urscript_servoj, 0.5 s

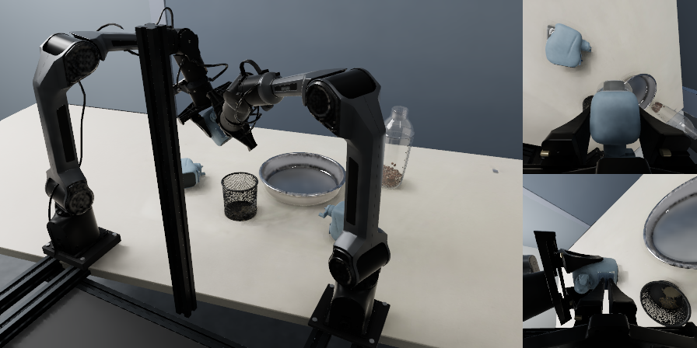R joints 63 98 -72 -30 30 105, 311 74 204, 62 48 -62, -16 -70 -70, 3. L joints -17 98 -81 -9 60 -75, 340 114 194, 26 -24 -93, 77 -53 36, 60. Camera -594 -331 649, 82 28 -50, 33 -94 0
servoj([1.0937, 1.7140, -1.2638, -0.5307, 0.5178, 1.8274]) # right
rq_move(246) # right
servoj([-0.2883, 1.7124, -1.4130, -0.1580, 1.0449, -1.3003]) # left
rq_move(102) # left

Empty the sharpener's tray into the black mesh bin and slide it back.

servoj([1.0978, 1.6954, -1.2518, -0.5290, 0.5256, 1.8281]) # right
rq_move(207) # right
servoj([-0.2730, 1.7269, -1.4185, -0.1718, 1.0452, -1.2785]) # left
rq_move(208) # left
